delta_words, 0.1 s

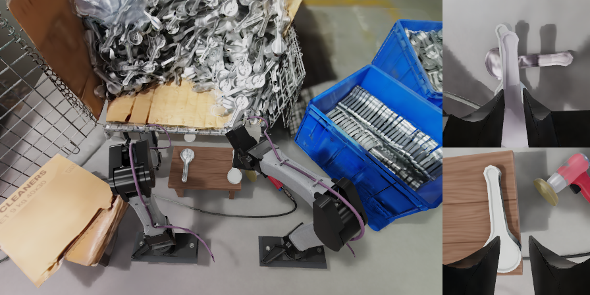R 81 794 407, -1 84 54, 99 9 -12, 31. L -343 924 469, -50 74 45, 86 47 19, 21. Camera 1006, 0 86 51, 100 0 0

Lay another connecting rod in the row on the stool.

R right 59 down 5 near 26 tipaway 1 cw 21 tipleft 3 close 1 L right 17 up 91 away 16 tipaway 6 cw 4 tipright 5 close 21
